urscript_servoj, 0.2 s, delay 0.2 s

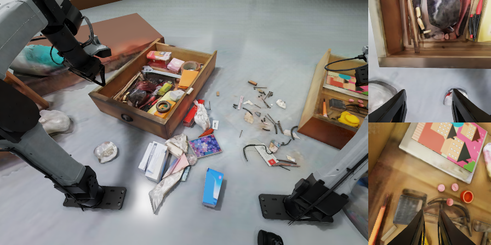R joints -39 131 125 -53 0 -35, 444 -678 138, 40 -32 -86, -12 -95 30, 18. L joints 4 98 106 -86 0 27, 341 348 228, 20 1 -98, -39 -91 -9, 52. Camera -86 -7 557, 60 7 -80, 6 -100 -4
servoj([-0.6730, 2.2918, 2.1830, -0.9283, -0.0002, -0.6168]) # right
rq_move(209) # right
servoj([0.0660, 1.7143, 1.8489, -1.5039, -0.0045, 0.4776]) # left
rq_move(121) # left

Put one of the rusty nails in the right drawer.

servoj([-0.5795, 2.1528, 2.0780, -1.0924, -0.0013, -0.6092]) # right
rq_move(210) # right
